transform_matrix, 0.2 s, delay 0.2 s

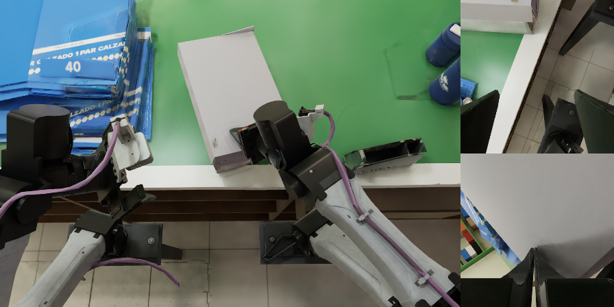R 221 -60 148, 67 31 -68, -62 -26 -74, 0. L 102 113 227, 28 -72 -63, -93 -36 -1, 83. Camera -50 -43 796, 32 0 -95, -1 -100 0
right matrix: 0.409 -0.624 0.666 0.221 -0.912 -0.264 0.314 -0.060 -0.020 -0.735 -0.677 0.148; gripper: 0.000
left matrix: 0.224 -0.933 0.283 0.102 -0.594 -0.361 -0.719 0.113 0.773 -0.007 -0.635 0.227; gripper: 0.083

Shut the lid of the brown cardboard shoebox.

right matrix: 0.384 -0.659 0.647 0.221 -0.923 -0.272 0.271 -0.065 -0.003 -0.702 -0.713 0.122
left matrix: 0.227 -0.933 0.280 0.102 -0.595 -0.361 -0.718 0.113 0.771 -0.004 -0.637 0.226; gripper: 0.084
